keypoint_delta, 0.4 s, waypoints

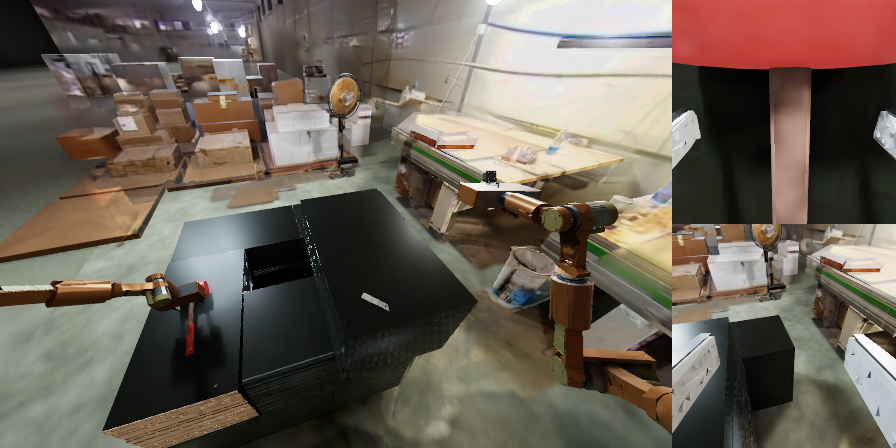R 414 328 619, -1 26 97, 100 0 1, 56. L -604 847 549, -12 95 30, 93 0 38, 84. Base. Camera 883, 0 61 79, 100 0 0

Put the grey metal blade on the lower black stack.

R500500500505500500496500500 L511425476504500502496500499 B500500500
